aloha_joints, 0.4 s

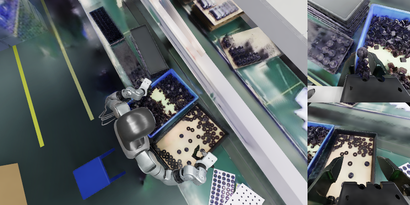R joints -30 -45 -29 -21 -9 77 79, 306 -266 172, 71 35 -62, 40 -91 -5, 82. L joints 8 43 24 -46 -99 48 73, 216 268 86, 63 33 -70, 46 -89 0, 27. Camera 79 -69 984, 12 24 -96, 88 -47 0
[0.142, 0.749, 0.418, -0.804, -1.720, 0.846, 1.272, 0.33, -0.523, -0.779, -0.508, -0.372, -0.162, 1.335, 1.381, 1.00]

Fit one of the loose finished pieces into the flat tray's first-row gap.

[0.294, 0.733, 0.662, -0.606, -1.764, 0.798, 1.195, 0.15, -0.523, -0.779, -0.508, -0.372, -0.162, 1.335, 1.381, 1.00]
